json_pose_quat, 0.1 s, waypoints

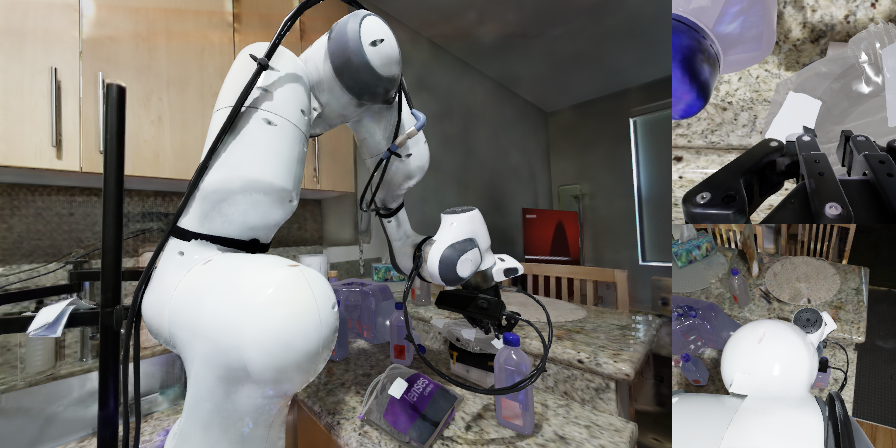R 623 1 131, 43 0 -90, 0 100 0, 19. Camera -80 -289 404, 61 79 3, 79 -61 -3
{"arm": {"position": [0.623, 0.001, 0.131], "rotation": [0.221, 0.002, 0.975, -0.001], "gripper": 0.019}}

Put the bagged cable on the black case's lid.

{"arm": {"position": [0.635, 0.005, 0.126], "rotation": [0.226, -0.002, 0.974, 0.001], "gripper": 0.000}}
